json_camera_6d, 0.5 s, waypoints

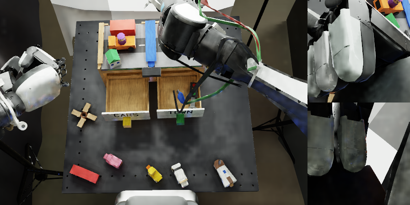R 52 -167 751, -30 35 89, 4 93 -36, 31, tips 39 101 68, 41 44 74, 22 74 4, 36 74 -10, 49 73 -28. L -274 -97 750, -33 -50 80, 93 -32 18, 32, tips 25 -100 84, 23 -41 86, 23 -73 23, 39 -70 12, 57 -68 2. Camera 839, -5 -35 -94
{"right": {"position": [0.052, -0.167, 0.751], "rotation": [0.954, 0.076, 0.290, 0.036, 0.932, -0.361], "gripper": 0.031, "thumb": [0.039, 0.101, 0.068], "index": [0.041, 0.044, 0.074], "middle": [0.022, 0.074, 0.004], "ring": [0.036, 0.074, -0.010], "little": [0.049, 0.073, -0.028]}, "left": {"position": [-0.274, -0.097, 0.750], "rotation": [-0.171, -0.802, -0.573, 0.929, -0.324, 0.177], "gripper": 0.032, "thumb": [0.025, -0.100, 0.084], "index": [0.023, -0.041, 0.086], "middle": [0.023, -0.073, 0.023], "ring": [0.039, -0.070, 0.012], "little": [0.057, -0.068, 0.002]}}

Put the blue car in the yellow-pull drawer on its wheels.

{"right": {"position": [0.054, -0.152, 0.792], "rotation": [0.955, 0.071, 0.289, 0.040, 0.932, -0.360], "gripper": 0.038, "thumb": [0.039, 0.100, 0.068], "index": [0.041, 0.045, 0.074], "middle": [0.022, 0.074, 0.004], "ring": [0.036, 0.074, -0.011], "little": [0.049, 0.073, -0.028]}, "left": {"position": [-0.274, -0.097, 0.750], "rotation": [-0.171, -0.802, -0.573, 0.929, -0.326, 0.178], "gripper": 0.038, "thumb": [0.025, -0.099, 0.084], "index": [0.023, -0.041, 0.085], "middle": [0.023, -0.073, 0.023], "ring": [0.039, -0.070, 0.012], "little": [0.057, -0.068, 0.002]}}
